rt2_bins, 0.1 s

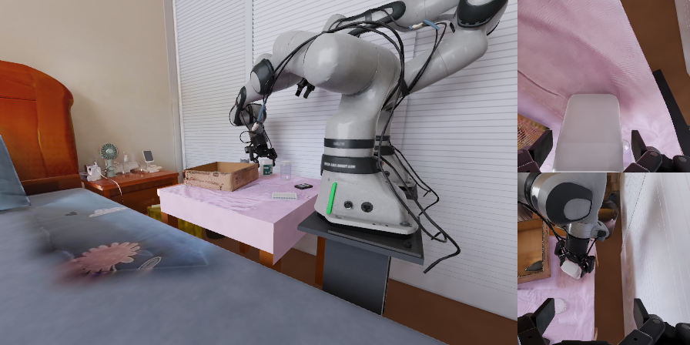R 350 -276 395, 48 -2 -88, -2 -100 1, 89. L 475 -163 47, -51 28 -81, -49 -87 0, 89. Camera -120 759 234, 56 -80 -19, -82 -57 0

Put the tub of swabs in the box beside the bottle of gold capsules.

0 128 128 128 128 128 128 0 128 128 128 128 128 128 117
